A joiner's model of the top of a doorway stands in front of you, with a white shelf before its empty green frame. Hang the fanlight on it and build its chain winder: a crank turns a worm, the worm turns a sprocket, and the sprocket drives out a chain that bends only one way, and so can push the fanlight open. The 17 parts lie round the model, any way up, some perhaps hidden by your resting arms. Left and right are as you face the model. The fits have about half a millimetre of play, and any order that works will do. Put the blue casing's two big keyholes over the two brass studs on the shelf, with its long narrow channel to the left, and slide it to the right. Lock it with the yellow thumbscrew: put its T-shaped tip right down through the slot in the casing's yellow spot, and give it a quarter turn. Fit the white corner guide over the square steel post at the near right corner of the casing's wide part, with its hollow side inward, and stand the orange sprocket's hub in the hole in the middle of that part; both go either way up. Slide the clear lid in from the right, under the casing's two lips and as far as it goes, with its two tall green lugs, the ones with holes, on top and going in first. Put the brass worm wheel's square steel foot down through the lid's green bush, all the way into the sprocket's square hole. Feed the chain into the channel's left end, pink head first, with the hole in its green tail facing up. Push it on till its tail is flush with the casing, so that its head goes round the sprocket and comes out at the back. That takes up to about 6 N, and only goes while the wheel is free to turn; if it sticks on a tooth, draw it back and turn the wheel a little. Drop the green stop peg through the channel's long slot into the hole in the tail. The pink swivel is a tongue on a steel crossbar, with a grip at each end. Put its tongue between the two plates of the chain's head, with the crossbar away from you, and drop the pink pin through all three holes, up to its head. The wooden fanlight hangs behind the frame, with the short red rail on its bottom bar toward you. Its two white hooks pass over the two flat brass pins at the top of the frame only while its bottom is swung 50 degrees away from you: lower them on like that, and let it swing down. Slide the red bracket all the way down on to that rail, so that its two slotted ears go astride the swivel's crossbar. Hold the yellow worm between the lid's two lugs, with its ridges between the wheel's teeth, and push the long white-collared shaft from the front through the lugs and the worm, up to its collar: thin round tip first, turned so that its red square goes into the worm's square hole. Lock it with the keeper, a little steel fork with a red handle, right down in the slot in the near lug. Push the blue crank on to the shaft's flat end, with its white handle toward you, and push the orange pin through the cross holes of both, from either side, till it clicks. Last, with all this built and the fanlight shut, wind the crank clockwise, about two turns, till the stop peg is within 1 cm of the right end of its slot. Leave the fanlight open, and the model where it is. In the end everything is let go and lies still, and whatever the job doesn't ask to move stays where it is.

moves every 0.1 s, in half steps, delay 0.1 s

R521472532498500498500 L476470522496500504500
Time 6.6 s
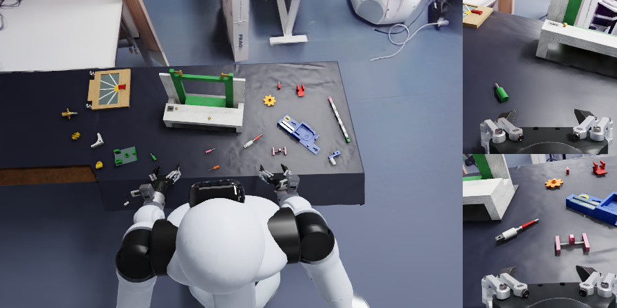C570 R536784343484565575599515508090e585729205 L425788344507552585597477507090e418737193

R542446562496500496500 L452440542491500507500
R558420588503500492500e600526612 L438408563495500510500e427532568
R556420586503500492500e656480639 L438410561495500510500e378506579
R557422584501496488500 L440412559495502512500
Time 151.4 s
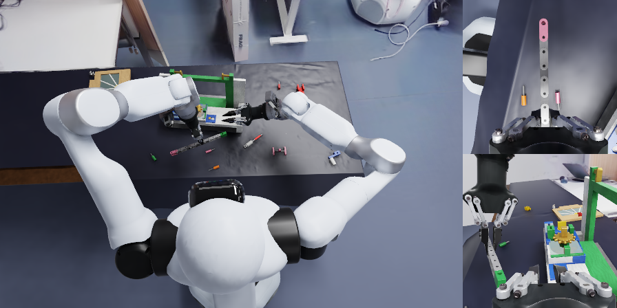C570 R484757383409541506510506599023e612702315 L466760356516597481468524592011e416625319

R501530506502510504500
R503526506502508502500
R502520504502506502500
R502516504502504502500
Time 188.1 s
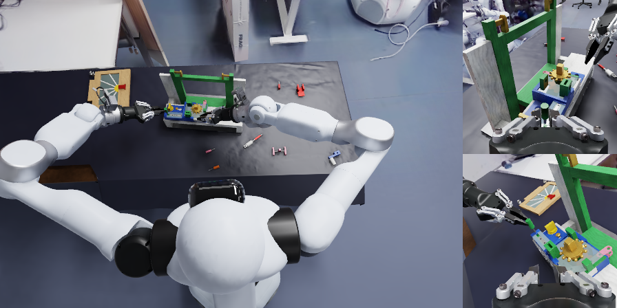C570 R460753382420556520548542577023e601690330 L424755394577553536542502409011e367657296

hold
hold
hold
hold
hold
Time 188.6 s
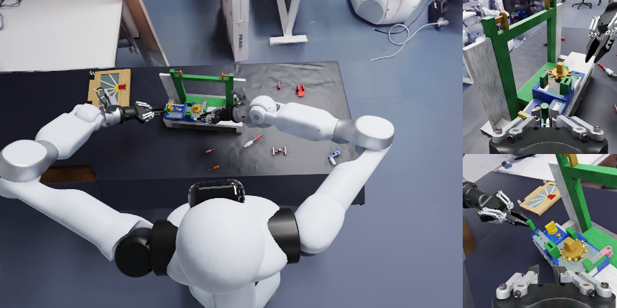C570 R460753382420557520548541577023e601689330 L424756395577552536542502409011e367658297

hold
hold
hold
L500500500498500498490
L498500500
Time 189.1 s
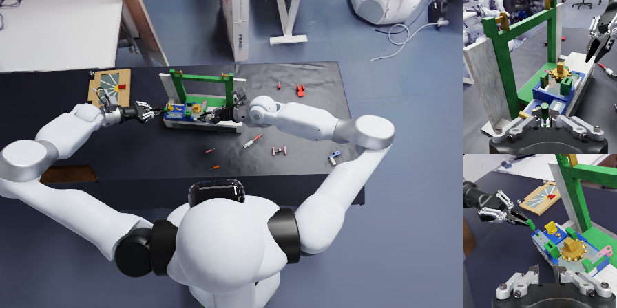C570 R460753382420557520548541577023e601688330 L424756395577552536542501409011e367658297

L498502500
L500504500
L500506500
L500506500
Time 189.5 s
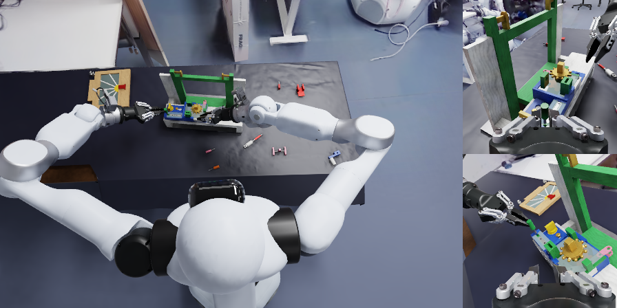C570 R460753382420557520548541577023e601688330 L424757395577552536542501409011e368658297

L498504500
L500506500
L500506500
L500506500
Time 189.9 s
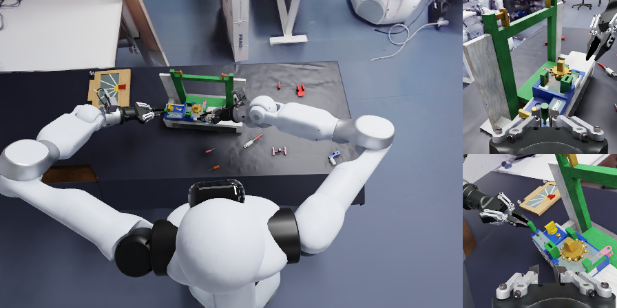C570 R460753382420557520548541577023e601688330 L424758395577552536542501409011e368659297

L498506502
L498506500
L500508500
L500512500
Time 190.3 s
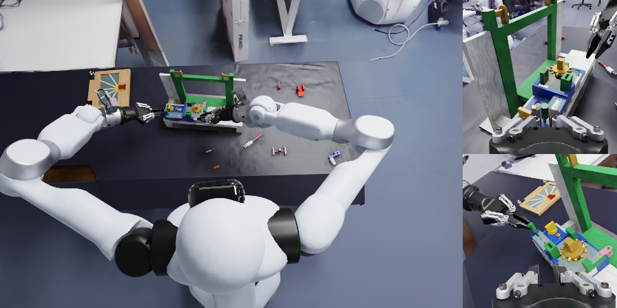C570 R460753382420557520548541577023e601688330 L424759395577552536542501409011e368660298

L500514500
L500514500
L500508500e496516500
Le496512498
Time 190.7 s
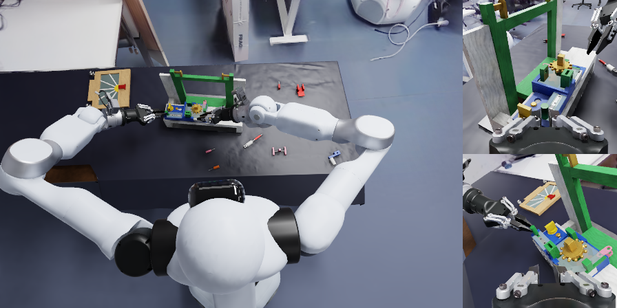C570 R460753382420557520548541577023e601688330 L424761395577552536542501409011e368661299

hold
hold
hold
R527510492505494486500 L498502500498500498514
R556518485511488473500 L498502500498500498512
